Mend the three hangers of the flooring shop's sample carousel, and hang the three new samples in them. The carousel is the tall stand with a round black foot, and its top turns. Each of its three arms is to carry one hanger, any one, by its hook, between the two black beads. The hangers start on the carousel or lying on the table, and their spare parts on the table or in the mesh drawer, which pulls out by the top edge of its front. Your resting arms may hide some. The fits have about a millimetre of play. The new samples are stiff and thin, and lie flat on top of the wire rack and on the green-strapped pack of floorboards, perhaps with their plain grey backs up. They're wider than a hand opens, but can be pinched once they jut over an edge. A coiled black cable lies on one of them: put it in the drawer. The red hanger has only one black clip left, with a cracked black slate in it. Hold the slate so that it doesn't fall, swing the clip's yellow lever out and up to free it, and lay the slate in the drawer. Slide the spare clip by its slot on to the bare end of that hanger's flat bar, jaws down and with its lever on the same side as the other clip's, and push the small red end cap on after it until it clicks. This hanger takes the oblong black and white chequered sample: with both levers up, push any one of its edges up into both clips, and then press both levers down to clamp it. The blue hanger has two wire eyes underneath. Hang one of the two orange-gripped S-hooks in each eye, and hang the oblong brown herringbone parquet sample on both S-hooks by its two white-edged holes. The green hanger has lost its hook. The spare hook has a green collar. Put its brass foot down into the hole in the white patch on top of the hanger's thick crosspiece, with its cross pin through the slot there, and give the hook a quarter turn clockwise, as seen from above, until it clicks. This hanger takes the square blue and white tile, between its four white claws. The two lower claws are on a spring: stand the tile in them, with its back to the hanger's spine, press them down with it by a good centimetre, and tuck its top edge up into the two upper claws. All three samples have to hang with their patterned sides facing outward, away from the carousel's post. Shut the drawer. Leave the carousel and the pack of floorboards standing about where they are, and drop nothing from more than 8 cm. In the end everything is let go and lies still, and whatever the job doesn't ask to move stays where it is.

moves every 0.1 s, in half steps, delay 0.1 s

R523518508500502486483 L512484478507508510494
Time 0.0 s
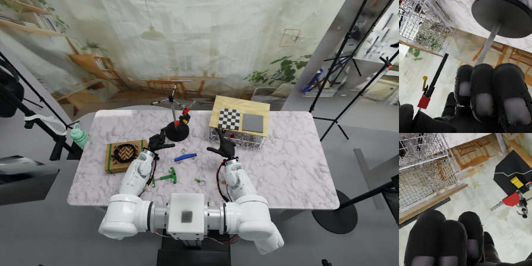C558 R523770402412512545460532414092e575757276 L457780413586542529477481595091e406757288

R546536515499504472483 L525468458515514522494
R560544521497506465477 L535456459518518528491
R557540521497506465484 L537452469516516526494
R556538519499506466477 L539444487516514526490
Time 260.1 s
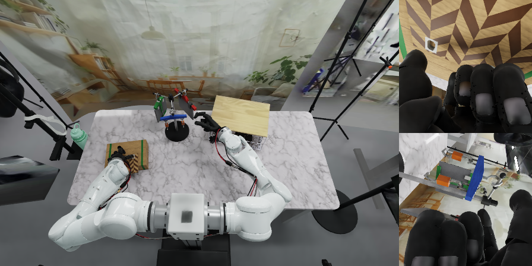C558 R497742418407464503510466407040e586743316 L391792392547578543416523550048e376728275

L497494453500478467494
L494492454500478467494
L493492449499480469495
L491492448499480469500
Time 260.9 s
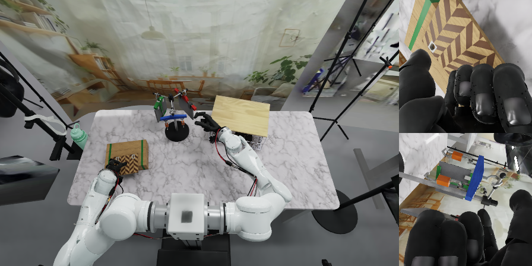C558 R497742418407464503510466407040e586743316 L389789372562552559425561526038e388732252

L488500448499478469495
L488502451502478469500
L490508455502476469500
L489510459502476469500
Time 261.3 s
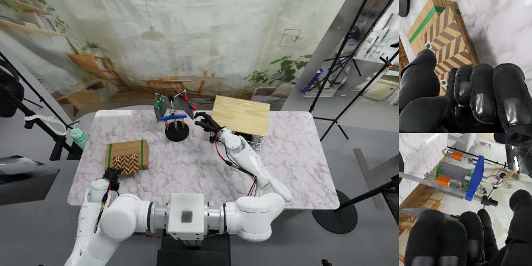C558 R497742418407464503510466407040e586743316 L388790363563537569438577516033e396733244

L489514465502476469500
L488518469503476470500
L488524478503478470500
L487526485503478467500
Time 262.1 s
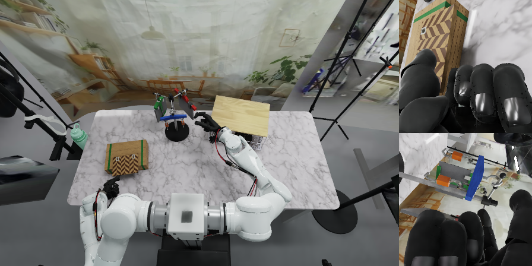C558 R497742418407464503510466407040e586743316 L384798357549507587474596507033e409741241

L492516514505488480500e501516517
L493514510502492486500
L493508513504492487500
L495508511504492487500
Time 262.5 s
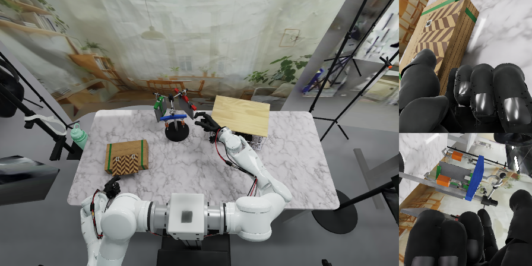C558 R497742418407464503510466407040e586743316 L383801360544499590485599508033e410744245

L496508513504492487500
L496510513502492489500
L496508510503494491500
L499504504501496496500
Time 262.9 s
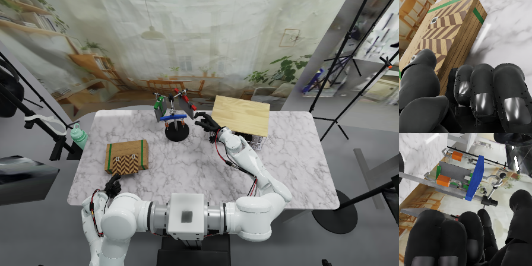C558 R497742418407464503510466407040e586743316 L382802363539494592492599510033e411747247

hold
Le493494496
Le491494497
hold
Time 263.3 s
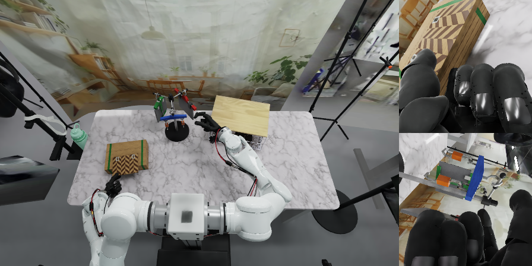C558 R497742418407464503510466407040e586743316 L382802363539494592493599510033e411747247

hold
hold
hold
hold
hold
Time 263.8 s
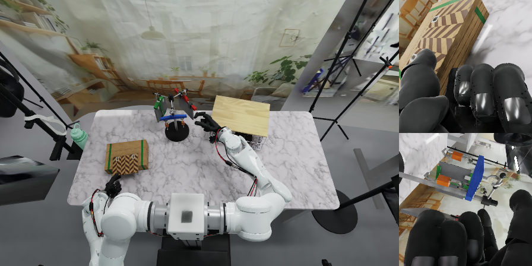C558 R497742418407464503510466407040e586743316 L382802363538494592493599510033e411747247

hold
L509500511500496500494
L515502519500494500494
L521500525
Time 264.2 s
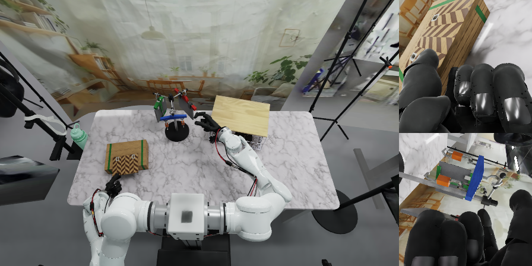C558 R497742418407464503510466407040e586743316 L383803364536494593492599509026e412747248

L515500519501496499500
L510500515
L509500514e495502506
L508498515e488500507
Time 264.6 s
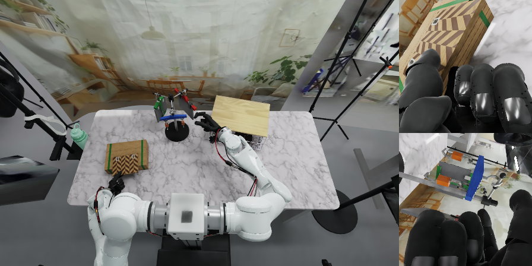C558 R497742418407464503510466407040e586743316 L386803367534493594493599510026e414749249

L506498517
L506500517
L503498511
L502500504500500500475
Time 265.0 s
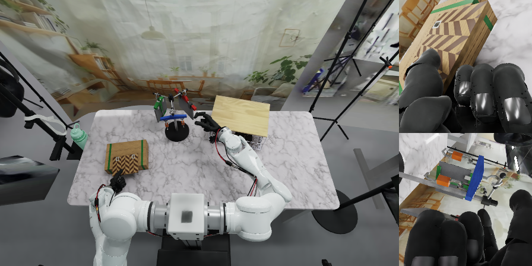C558 R497742418407464503510466407040e586743316 L387802370535493594493599510026e413750251

L500500500500500500475
hold
hold
hold
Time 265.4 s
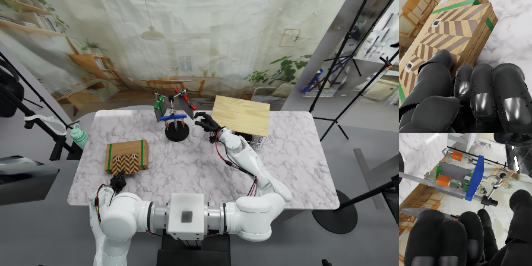C558 R497742418407464503510466407040e587743316 L387802370535493594493599510006e413749250

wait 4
R502528489497496492493 L498486496
R503554476494494483493 L497470492
R507570469489494479500 L494458492
R505568466489494479495 L506462497506500503498
R505568466489494479495 L514468502511502505498e497486480
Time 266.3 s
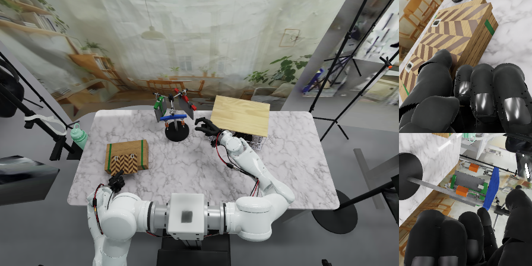C558 R498754413403477501509459409031e589742314 L387796369535493593492599510006e413748248

R505568466489494479500 L521474504514502505498e498486482
R493568469489494479500 L536482509517504508498
R481566474489494479500 L550484517520506511498
R475562477491494480500 L556486519522506509498
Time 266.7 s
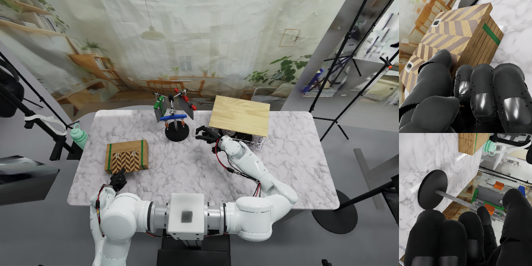C558 R497768407400492498506452413029e591741313 L393792371538484591486596523006e415747246

R484534488494498489500 L562482522524506509498
R494512495 L569482523524506509498
L562484522521506506498
L560482523523506508498
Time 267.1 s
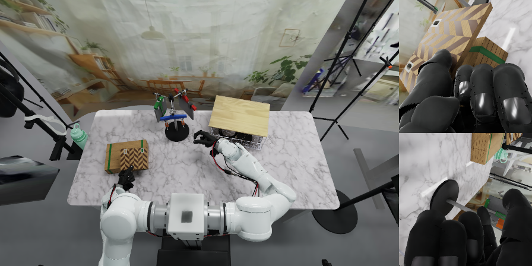C558 R495772405400497497504449414029e590741314 L405789375544473586481590538006e419748245

L563480526524506509498
L563482523521506506498
L562482522523504508498
L565482525524504509498
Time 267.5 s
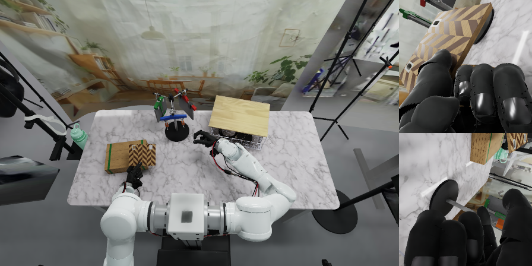C558 R495772405400497497504449414029e590741314 L417786379549463579475581553006e423751247

L563484523523504508498
L562482525523504508498
L565482525524506509498
L563482523523506508498
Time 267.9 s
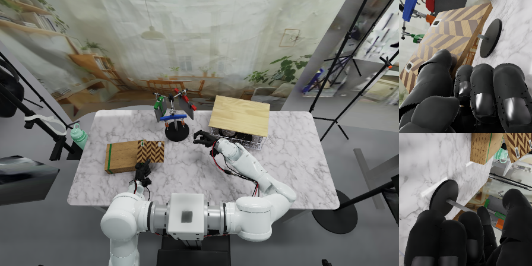C558 R495772405400497497504449414029e590741314 L430783383555455570472569567006e427754251

L562482522523504508498
L566480523524504509498
L562480522523504508498
L562480522523504508498
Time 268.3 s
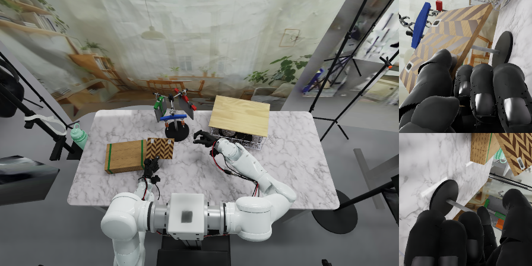C558 R495772405400497497504449414029e590741314 L443780387561448560470555578006e431757257

L562480522523504508498
L559480522521506506498
L536486514513504504498
L527488512510502504498
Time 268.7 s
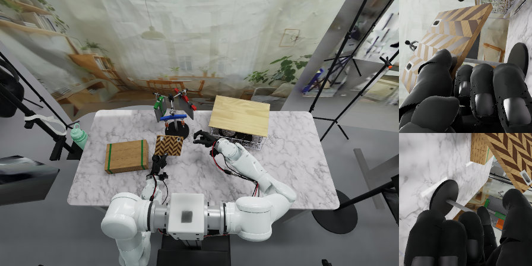C558 R495772405400497497504449414029e590741314 L453777391566445551471543585006e434760262

L527486509511500502498
L529486510511502502498
L524488509509502503498
L517490508509500503498
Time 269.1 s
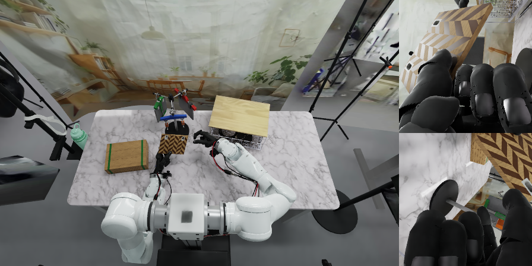C558 R495772405400496497504449414029e590741314 L458775392568444547470537588006e436761265

L516490507507500501498
L513492507506502500498
L513490507507502501498
L514492505507500501498
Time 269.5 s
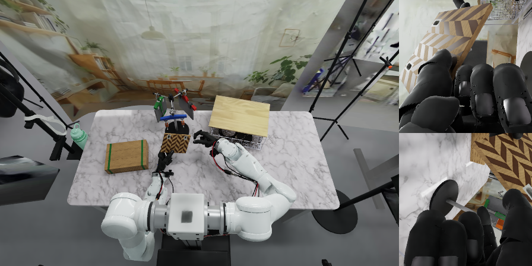C558 R495772405400496497504449414029e590741314 L461774393570443543471533590006e437762267

L510492504
L506494503
L500494503
L500496503
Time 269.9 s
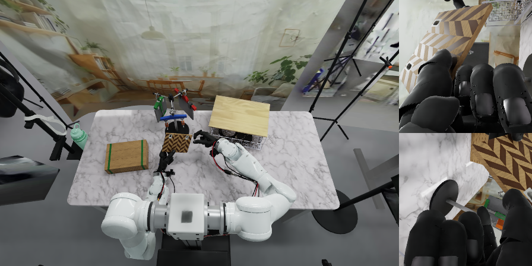C558 R495772405400496497504449414029e590741314 L463774393570442543471531590006e437762269

L499496501
L500496500
L500496500
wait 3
R480498495
R463496490503498500500
R457494487
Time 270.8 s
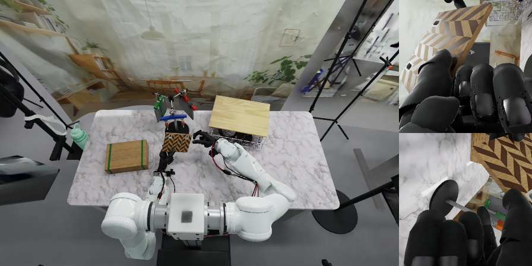C558 R491772404400497497504450414029e589742314 L463773393570442543471531590006e438762269

R476496494
R481496496
R481496496
R480496495
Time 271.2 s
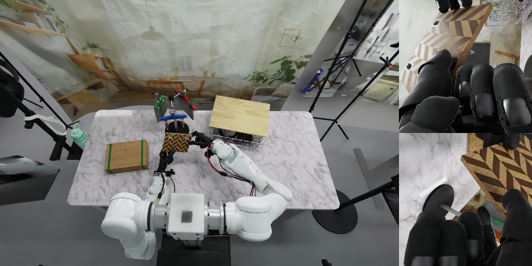C558 R487771403400496497505450414029e587743315 L463773393569442543471531590006e438762269

R489496498
R490496499
R489496498
R486496498
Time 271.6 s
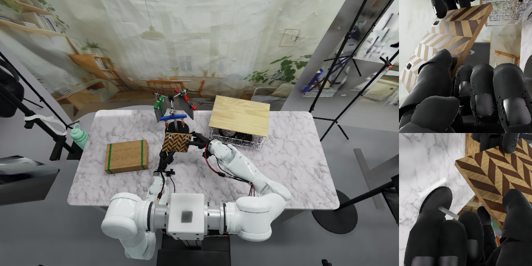C558 R484771402400496497505450414029e586744315 L463773393569442543471531590006e438762269

R486496498
R490498499
R497498500500500500472
R501498501500500500472
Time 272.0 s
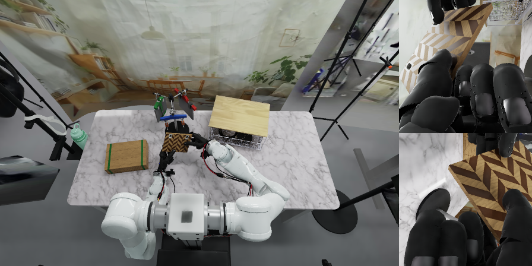C558 R482771401400496496505450414007e585744316 L463773393569442543471531590006e438762269

R501498501500500500495
R501498501500500500495
R501498501500500500495
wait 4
L500500500501500501522
L500500500501500501522
L500502500500500500514
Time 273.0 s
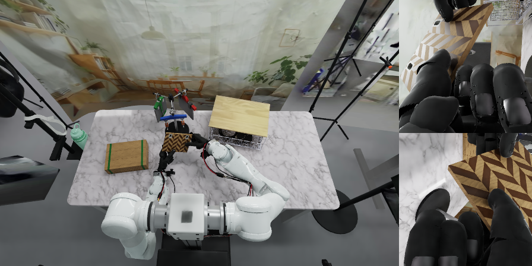C558 R482770401400496496505450414007e585744316 L463773393570442542470530591020e438762269

hold
hold
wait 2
L480516487
L458532472
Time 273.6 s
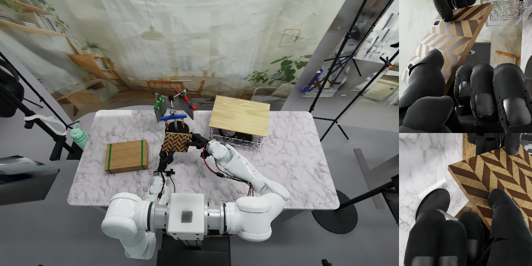C558 R482770401400496496505450414007e585744316 L462773393569441542471530591021e436762268

L437530468497500503507
L431512471497500503507
L446498479
R509518508510500495495 L447488483500500503505
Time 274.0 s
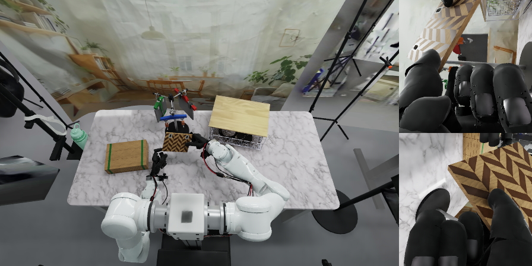C558 R482770401400496496505450414007e585744316 L450777387569442543470531590027e430760265

R518534516520500491495 L440478485500502500505
R523544519521500489495 L429476485
R515528511512500493495 L459486489
R499528521514502491495 L488478519490500507505
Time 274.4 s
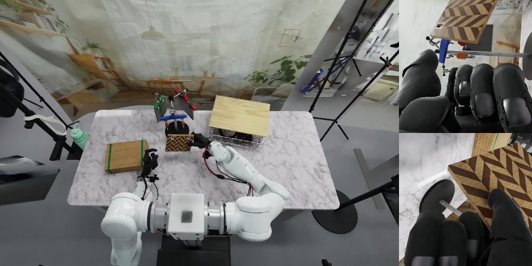C558 R486777405400503497502461408007e584745316 L439773385570442542471531591031e424759262

R488534533521504487495 L503464547482500508505
R486538533518504487495 L500450547486500509500
R481536532517504488495 L507452548486500509500
R479534535518504489495 L510452553485500508500
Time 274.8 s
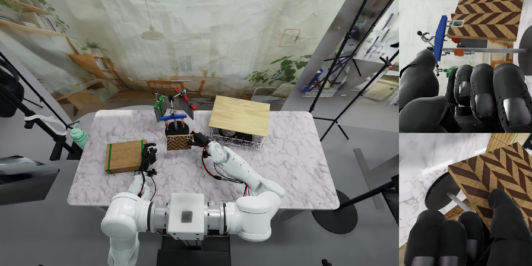C558 R484784412401513501495475403007e579746319 L440767394572452550469542585035e421758263

R476536535519504488495 L515444558486500509500
R484526523511502491495 L511458538492500506500
R487518520510502493495 L511458535492500506500
R488514524512502493495 L511466538488500507500
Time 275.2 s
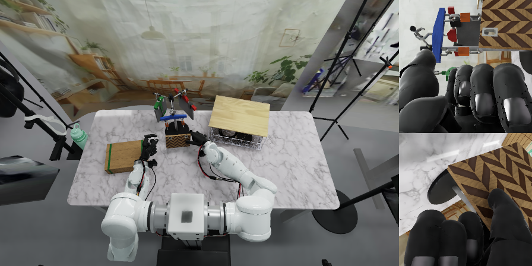C558 R481789418402520506491485401007e572747323 L442760403574461555467549580035e420760268

R485516522511500494495 L513454539490500507500
R489514517508500494495 L508464532492498506500
R492510514507500496495 L507470525495498506500
R492504509506500497495 L506480517
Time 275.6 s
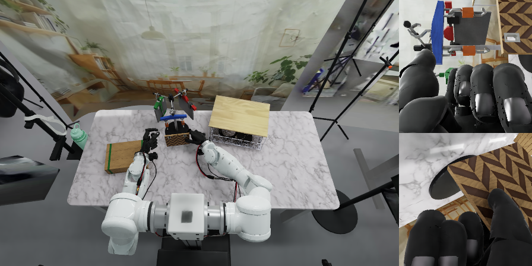C558 R480792422403524508490493401007e568747325 L444753410575468558464553576035e419761273

R492498512 L503488508
R492494514 L500496503
R493492516
R493492513
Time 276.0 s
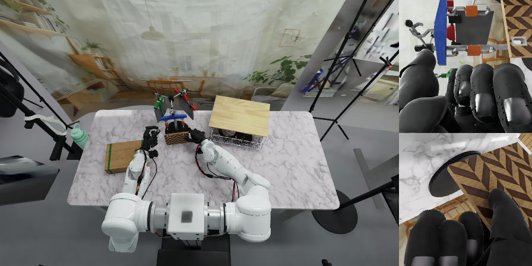C558 R479792424403525508490494401007e566747327 L444752411575468558464553577035e419761275

R495492514
R495490514
R496492510
R496496504
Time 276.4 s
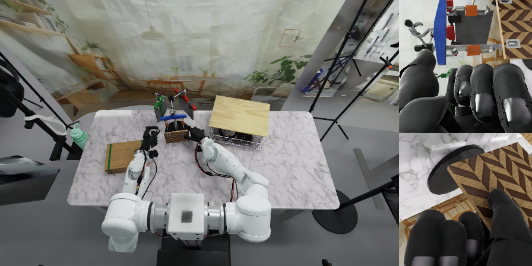C558 R479791427403525508490494401007e565746328 L444752411575468558463553577035e419761275

R496498499
R496498499
R496496499
R496498499
R496498499
hold
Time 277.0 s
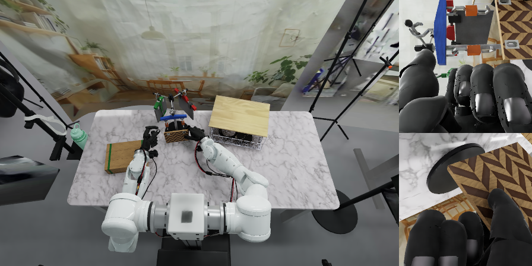C558 R478791427403525508490494401007e565746328 L444752411575468558463553577035e419761275

hold
hold
R500484503
R502470504497500500495
R506462505
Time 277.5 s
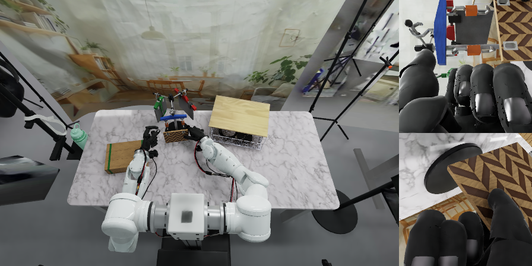C558 R478788426403524507491492401007e565746329 L444752411575468558463553577035e419761275

R507462507497500500495
R505478510
R503488517
R499502518
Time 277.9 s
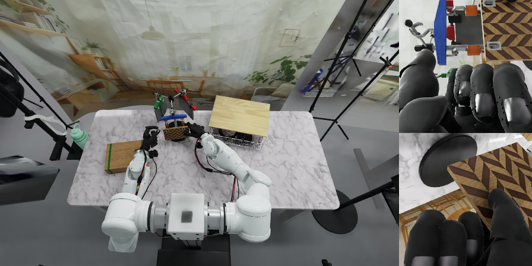C558 R478783428403524507491491401007e567744330 L444752411575468558463553577035e419761275

R498506520
R499504513
R502504513
R499504513
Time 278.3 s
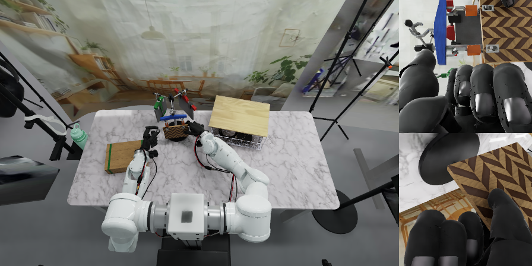C558 R478784431403524507491491401007e564743331 L444752411575468558463553577035e419761275

R499502513
R500506508
R501510501
R503510497
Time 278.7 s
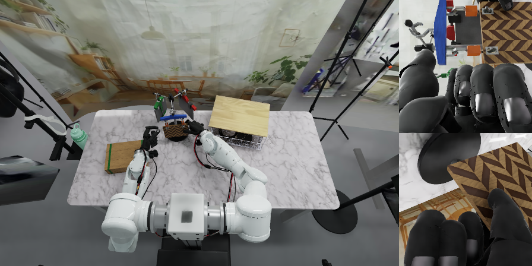C558 R478784433403524507491491401007e563743332 L444752411575468558463553577035e419761275

R501510493
R503508494
R503506497
R503504500
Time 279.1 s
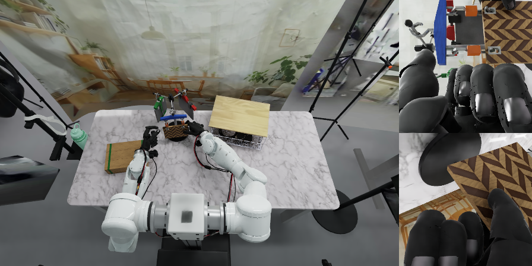C558 R477785432403524507491491401007e563743332 L444752411575468558463553577035e419761275

R503504500
R503504500
R503504500
R503504500
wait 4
R500500500500500500518
R500500500500500500518
R500500500500500500512
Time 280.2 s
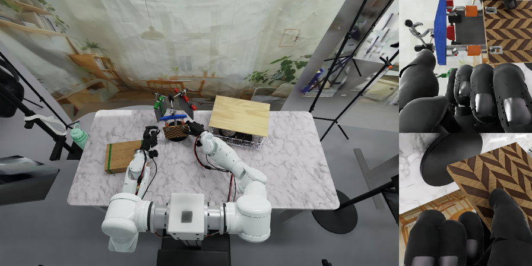C558 R478785432403524507491491401018e563743332 L444752411575468558463553577035e419761275

hold
hold
hold
hold
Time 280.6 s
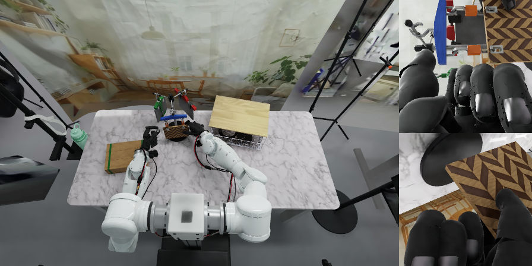C558 R478785432403524507491491401019e563744331 L444752411575468558463553577035e419761275

R511500500500514500500
R524500501500526500500
R524500495500530500500
R523500496500530500500
R519498482499528501507 L488488475499500499510
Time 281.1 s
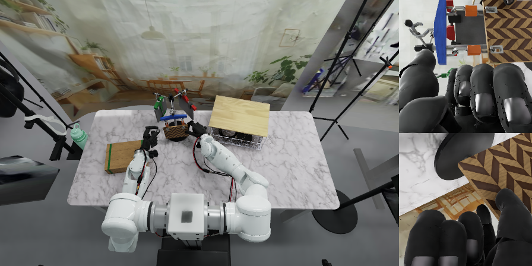C558 R483786433407525527470492405019e565747327 L444752411575468558463553577035e418760274

R519498468499528501507 L476478450499500499510
R508498474499516501500 L482486461499500501506
R505500466499512501510 L485490467499500501508
R511496461501516501509 L483484462500500500508
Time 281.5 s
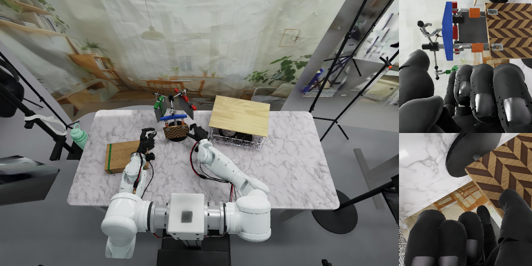C558 R487785428412525541456491411029e565751321 L441748404575469558464553576048e417759268

R505500453501516501505 L480486460
R502500472500508500500 L488494475
R502498477499506501510 L491496480500500500507
R508498480500508500510 L491492480500502500507
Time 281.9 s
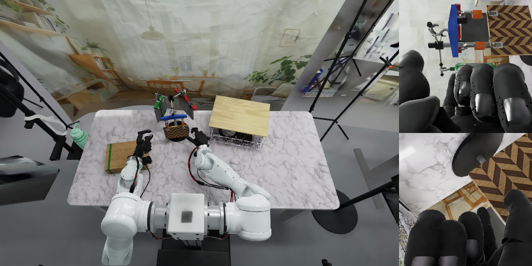C558 R488785421416525548449492414037e566754315 L438746398575469558463553576054e415756262

R505500477500508500505 L489492479
R504500481500508500500 L491494483
R504498484499506501500 L494496486
R501498484499504501500 L494496486
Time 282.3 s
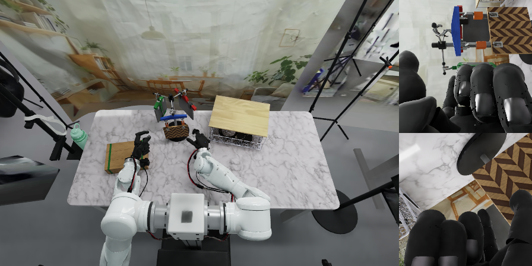C558 R489786417418525552445492417041e566755312 L436744395576469557464553577057e415755259

R502498486500506500500 L494496486
R502500486500506500500 L494496486
R498498490 L495498490
R497496497 L498500496
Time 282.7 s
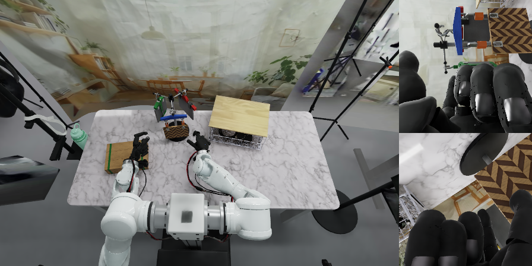C558 R489786415420525554442491419041e566756310 L435743392576469558464553577057e414754257

R500496500
R500498500e493504493
Re493504493
hold
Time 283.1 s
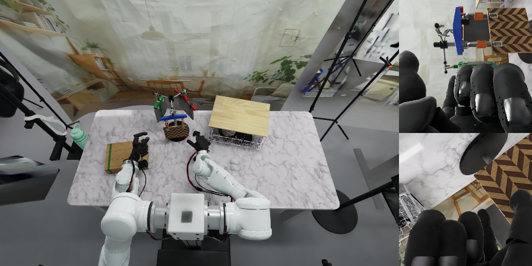C558 R490785415420525555442492419041e566757309 L435743392576469558464553577057e414754257

hold
hold
hold
hold
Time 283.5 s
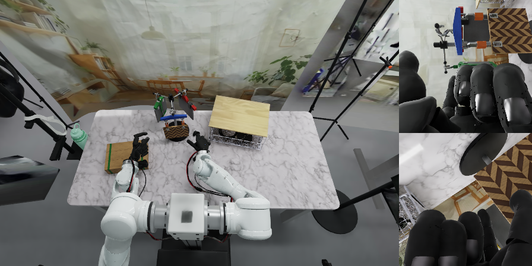C558 R490785415420525555442491419041e566757309 L435743392576469557464553577057e414754257

hold
hold
hold
hold
